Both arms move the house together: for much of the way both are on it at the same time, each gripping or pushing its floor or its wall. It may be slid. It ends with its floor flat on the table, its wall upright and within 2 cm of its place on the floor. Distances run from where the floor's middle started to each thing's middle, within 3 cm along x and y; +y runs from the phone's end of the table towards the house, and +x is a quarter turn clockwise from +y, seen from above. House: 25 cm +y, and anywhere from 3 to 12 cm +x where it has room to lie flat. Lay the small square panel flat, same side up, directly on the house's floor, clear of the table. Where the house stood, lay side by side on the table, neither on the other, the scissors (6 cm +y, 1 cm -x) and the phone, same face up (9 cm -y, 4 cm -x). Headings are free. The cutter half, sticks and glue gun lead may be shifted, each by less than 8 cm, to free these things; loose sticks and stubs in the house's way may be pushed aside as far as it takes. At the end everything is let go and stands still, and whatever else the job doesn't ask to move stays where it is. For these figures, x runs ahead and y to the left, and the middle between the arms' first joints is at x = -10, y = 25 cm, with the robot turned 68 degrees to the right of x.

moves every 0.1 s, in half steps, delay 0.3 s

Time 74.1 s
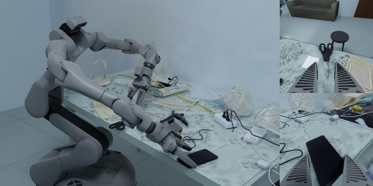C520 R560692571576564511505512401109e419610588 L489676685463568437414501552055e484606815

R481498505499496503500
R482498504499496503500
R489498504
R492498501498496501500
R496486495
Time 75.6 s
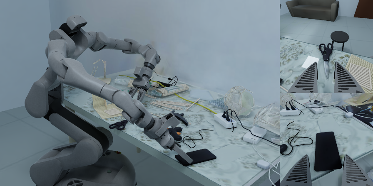C520 R552689573565572525532504405109e423607588 L489676685463568437414501552055e484606815

R504494499
R503496497
R501496496
R501498496
R501498496
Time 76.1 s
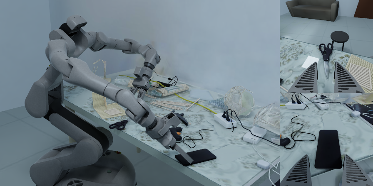C520 R551690574560575528541501409109e427607590 L489676685463568437414501552055e484606815

hold
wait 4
R510504503499502503500
R518506504498504505500
R516506503498504505500
R514506503
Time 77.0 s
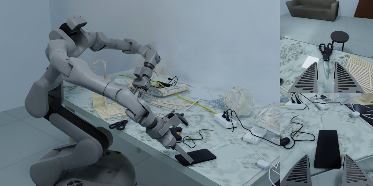C520 R551690573560576527541500409109e428607590 L489676685463568437414501552055e484606815

R513506502499504503500
R510508503
R508510504501504504500
R503512503501502502492
R500514506503500501492
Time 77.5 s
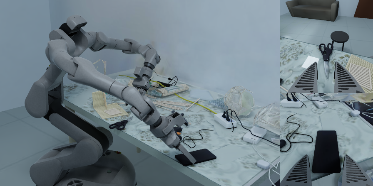C520 R554691574558578524539499408109e432607592 L489676685463568437414501552055e484606815

R499514504
R501510504
R502506506502502499491
R502502506502502499491
R501502504
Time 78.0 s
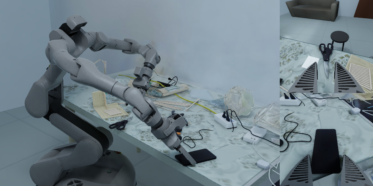C520 R555693573557579524538500408100e435608594 L489676685463568437414501552055e484606815

hold
hold
hold
R500502500500500500493
R500502500500500500493
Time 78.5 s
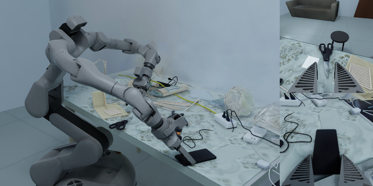C520 R555693574557579524538500408090e434608594 L489676685463568437414501552055e484606815

hold
hold
hold
hold
R499500503500500500460
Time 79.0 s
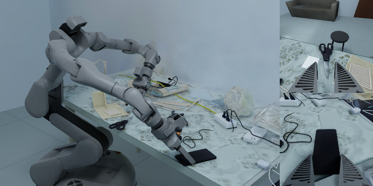C520 R555694574557578524538500407086e434608594 L489676685463568437414501552055e484606815

R498500501500500500460
R498500501500500500460
R497500499500500500460
R497500499500500500460
hold
hold
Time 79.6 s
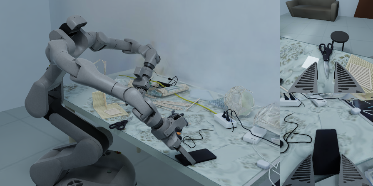C520 R555694574558578524538500407085e434608594 L489676685463568437414501552055e484606815

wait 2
R498492488
R497482480
R498466484
R502450495
R499438496
R493436498
R460434506
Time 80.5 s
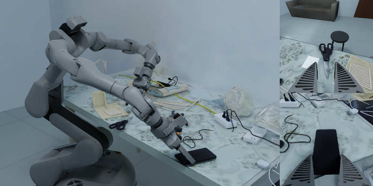C520 R555690572557578524538501407085e434607593 L489676685463568437414501552055e484606815

R428434513
R427450522499496498490
R439466531499492498490e424494479
R444480540499490498490e435504485
R444496546500488500490
